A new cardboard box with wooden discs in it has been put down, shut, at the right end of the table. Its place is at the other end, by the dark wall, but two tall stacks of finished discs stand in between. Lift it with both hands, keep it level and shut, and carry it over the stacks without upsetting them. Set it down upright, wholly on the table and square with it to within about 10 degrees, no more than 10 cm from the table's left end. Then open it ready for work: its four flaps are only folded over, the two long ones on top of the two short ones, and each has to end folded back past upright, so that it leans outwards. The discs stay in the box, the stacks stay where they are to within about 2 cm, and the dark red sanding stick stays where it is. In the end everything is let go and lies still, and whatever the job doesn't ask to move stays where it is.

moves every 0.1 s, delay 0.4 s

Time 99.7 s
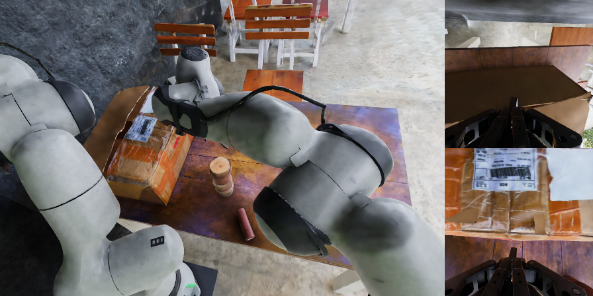C555 R434678391465594506520501598000e522590290 L342676411540590516519475595000e398576324

R502502500 L498500501
L498500501
hold
hold
hold
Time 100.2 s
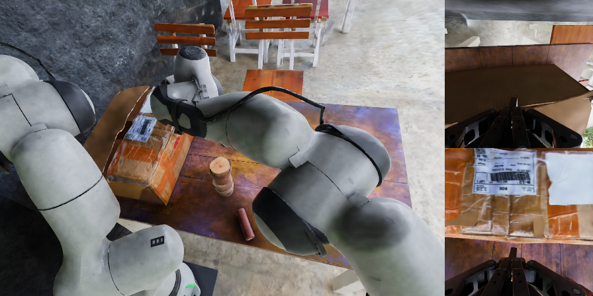C555 R434677392465593507519500598000e522591290 L342677411541590516520474595000e398576324

hold
R500489498 L500490501
R499479496500502500500 L500479501500501500500
R501465493500503500500 L501466499501504500500
R503454489500503501500 L502456497501506499500
R512450485501503502514 L508454488502512499514
R521451481501502502507 L512457480503517499512
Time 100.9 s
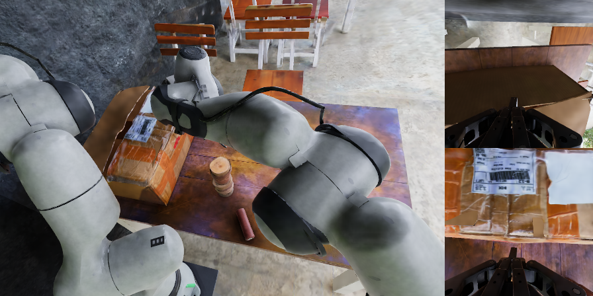C555 R434677392465593507520500598000e522591290 L342676412540590517520474594000e398575324

R535462477501502503516 L517468473504521498523
R546473475502501504500 L522478468505524497511
R552481474503500505517 L526488465506525497523
R555486472503499507511 L528492463507526497513
R555488470503498508517 L530493463507526497523
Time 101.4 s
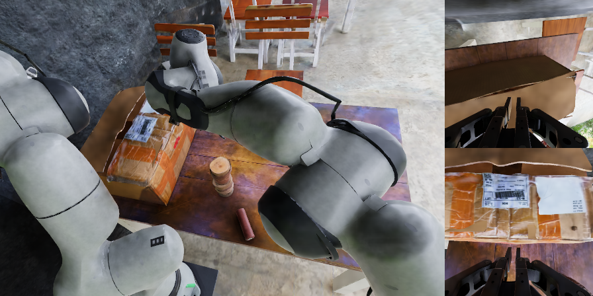C555 R434662392463592510523499597009e525584287 L344662410542589517531469590013e400571319

R552487469503498509510 L530491462507525497512
R550486468504498510518 L530491462507525497521
R549484469504498510509 L529491462508525497511
R549484469504498510518 L528493462508525497519
R549484470504498510509 L528494462508525497509
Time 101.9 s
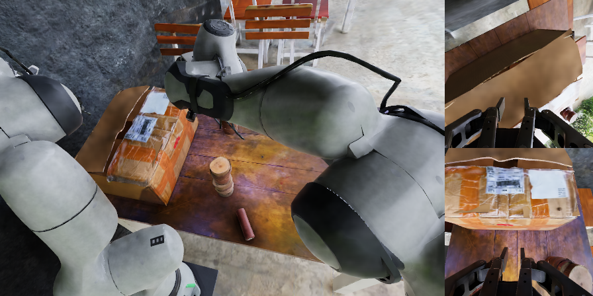C555 R451655390460590515525495597029e535570279 L353657399549586511556459572043e403565312

R549484471505498510518 L528496462507525497514
R549485471505499510511 L527497463507526497506
R549485472505499510518 L527498463507526497511
R549485472506499509510 L526499463508525497505
R549485473506499509518 L526500464508525497509
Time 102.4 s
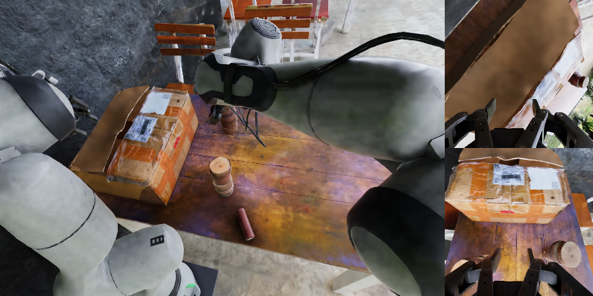C555 R468650385452586518523493597051e547560270 L363655387554584505574449544067e406559304

R546486474506500508509 L524500465507523497500
R536489477505500507509 L518499472505517498500
R531490478504500507510 L515498476504514499500
R526492480504500506509 L511498479503512499500
R523493481503500506509 L509498482502511500500
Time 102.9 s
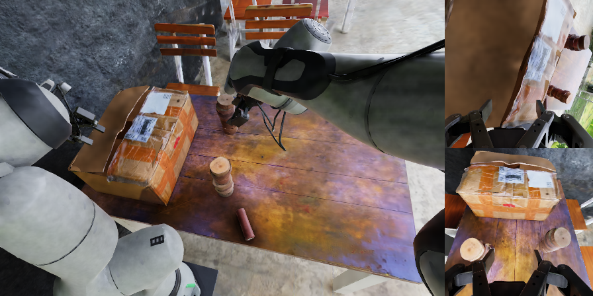C555 R485646380444580521523490597074e557554261 L373656375558582496581443511080e410556297

R521494482503500506500 L507498485502510500500
R518494483503500505500 L505498487501508500500
R515494483502499505500 L503498489501507500500
R510495484502499505500 L503498489501506500505
R507495485501500505500 L503498489501506501505
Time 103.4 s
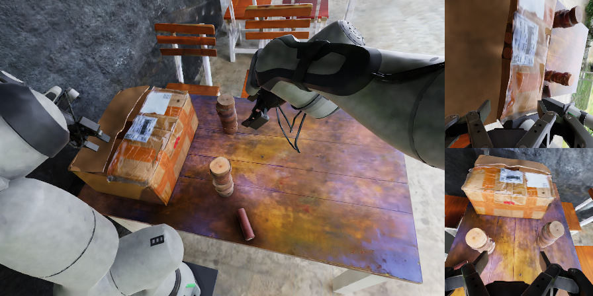C555 R495643377441577524523488596087e562552254 L379657368558581491580441493082e412554292

R505496486501500504500 L503498489501506501505
R504497486501500504500 L503497491501506501500
R504497486501500504500 L501497494500504501500
R504497486501500504500 L498497496
R505497488501500503500 L497497497
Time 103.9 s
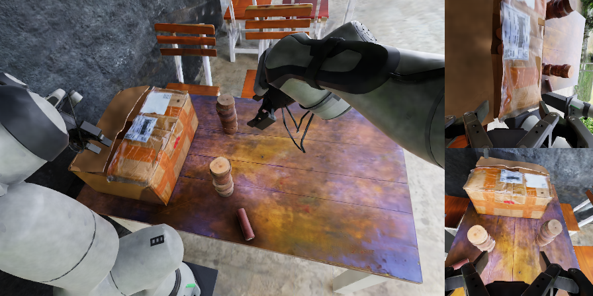C555 R498642376440576525523487596087e563551252 L381658365559580488579440485087e413553290

R505498491 L496497498
R503499495 L496497498
L497497498
R499502502 L497497499
R499502504 L498497500
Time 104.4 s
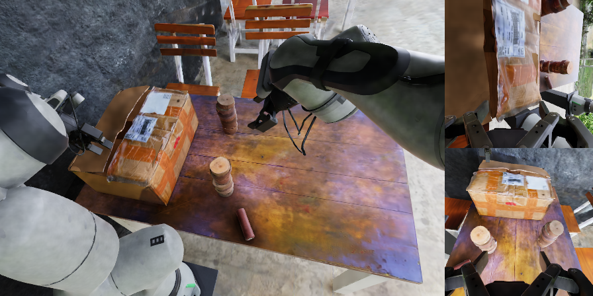C555 R498641374438574525523487596087e565551250 L383658363559580487578440481087e414553288

R499502505 L498498501
R499502505 L499498501
R499502505
R499502504
R498502504
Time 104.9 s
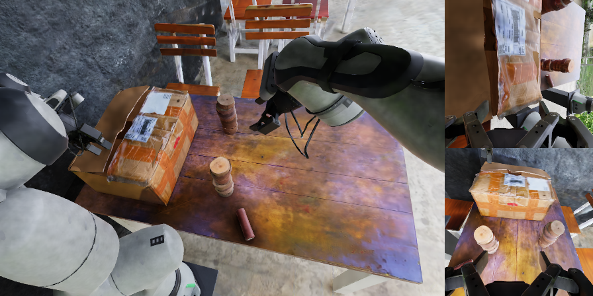C555 R499641372437573525524487596087e566550248 L382657362557581486578441480087e414552288

R498502504
R498502503
R498502503
R498501503
R498500503
R498499503
R498499502
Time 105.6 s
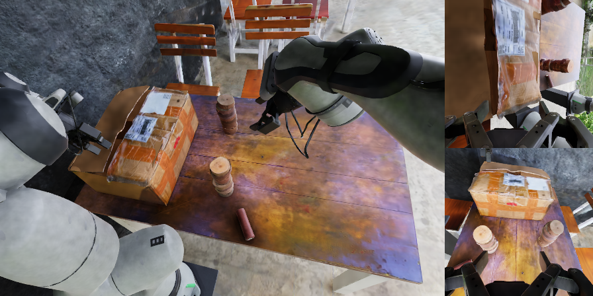C555 R499641372437574526524487596087e566550248 L382657362557581486578441480087e414552288

hold
hold
hold
hold
hold
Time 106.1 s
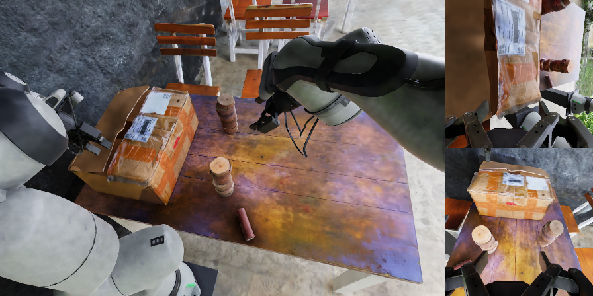C555 R499641373437574526524487596087e565551249 L382657362557581486578441481087e414552288

hold
hold
hold
hold
L502508499
